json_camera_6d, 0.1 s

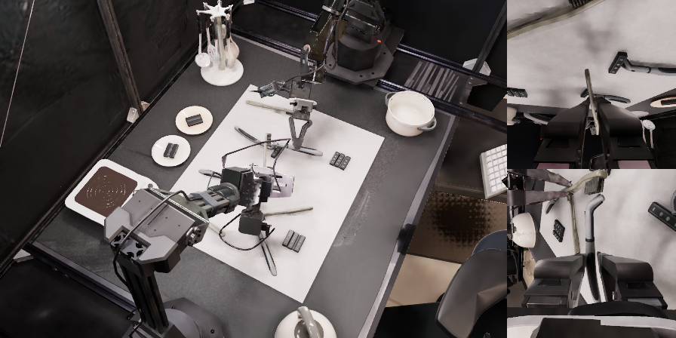R 101 -55 1136, -19 98 9, 0 -9 100, 10. L 25 12 1107, 13 -14 98, -98 -15 11, 3. Camera 989, 0 -56 -83
{"right": {"position": [0.101, -0.055, 1.136], "rotation": [-0.981, -0.193, -0.013, 0.005, -0.090, 0.996], "gripper": 0.010}, "left": {"position": [0.025, 0.012, 1.107], "rotation": [-0.128, 0.980, 0.153, -0.983, -0.146, 0.111], "gripper": 0.003}}

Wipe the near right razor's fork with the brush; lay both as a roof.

{"right": {"position": [0.101, -0.056, 1.136], "rotation": [-0.981, -0.193, -0.011, 0.006, -0.090, 0.996], "gripper": 0.000}, "left": {"position": [0.023, 0.034, 1.096], "rotation": [-0.153, 0.979, 0.136, -0.978, -0.169, 0.121], "gripper": 0.000}}
